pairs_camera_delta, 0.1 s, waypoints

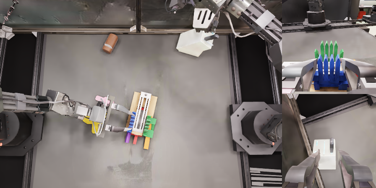R 242 -225 605, 42 26 87, -33 94 -12, 33. L -39 101 671, 95 26 18, -23 96 -18, 44. Camera 769, 2 -18 -98

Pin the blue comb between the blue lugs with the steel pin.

R: position x=-9 y=+7 z=+27 rotation rx=-2.9 ry=+2.8 rz=-1.1 grip=+1 | L: position x=+0 y=+0 z=+0 rotation rx=+0.1 ry=-0.1 rz=+0.1 grip=-44
